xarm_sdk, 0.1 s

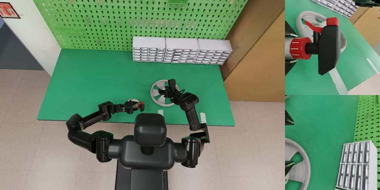R 550 -117 243, 69 46 -56, 48 -87 -13, 62. L 435 79 128, 39 -79 -48, -79 -2 -62, 36. Camera -151 36 1397, 48 1 -88, 5 -100 2
right.set_servo_cartesian([550.2, -117.3, 243.3, -167.4, -54.9, 18.7])
right.set_gripper_position(492)
left.set_servo_cartesian([434.8, 78.8, 127.5, -127.8, -38.8, -127.6])
left.set_gripper_position(288)

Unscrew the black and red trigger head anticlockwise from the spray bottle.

right.set_servo_cartesian([511.8, -68.3, 263.5, -169.5, -39.1, 29.1])
right.set_gripper_position(494)
left.set_servo_cartesian([425.3, 71.1, 133.0, -129.0, -52.0, -123.6])
left.set_gripper_position(0)
